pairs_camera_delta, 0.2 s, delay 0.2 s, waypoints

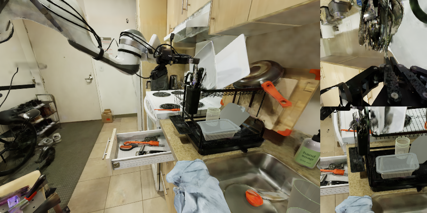R 151 -190 502, 88 31 -35, 46 -44 77, 5. Camera 432, 1 -93 -35

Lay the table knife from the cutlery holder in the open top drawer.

position x=-7 y=-75 z=-38 rotation rx=+0.1 ry=+0.3 rz=-0.2 grip=-5
